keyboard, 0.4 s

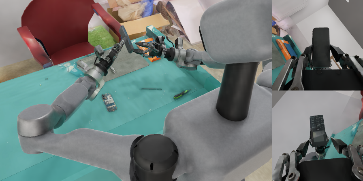R -7 654 927, -96 -28 -8, -28 82 50, 74. L -54 626 938, 54 -28 79, 28 -83 -49, 54. Camera 877, 0 71 70, 100 0 0

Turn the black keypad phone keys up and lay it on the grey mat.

R> a17 r5 s1 x3 L> x17
